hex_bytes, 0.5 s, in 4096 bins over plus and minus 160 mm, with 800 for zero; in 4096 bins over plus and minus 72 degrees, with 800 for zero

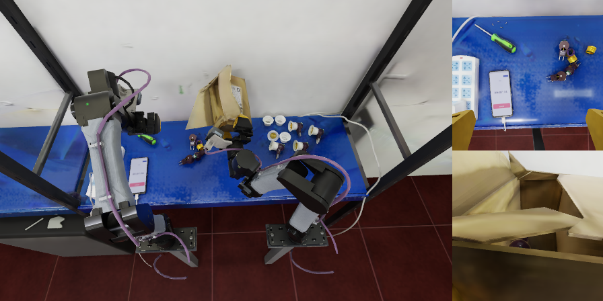R 8 654 502, -11 -19 97, 53 -84 -11, 84. L -278 587 436, 0 89 46, 100 -2 3, 92. Camera 890, -1 86 51, 100 2 0

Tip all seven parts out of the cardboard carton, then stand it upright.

63460F6A583E5FC71828E7FA8077F37FF80480100A
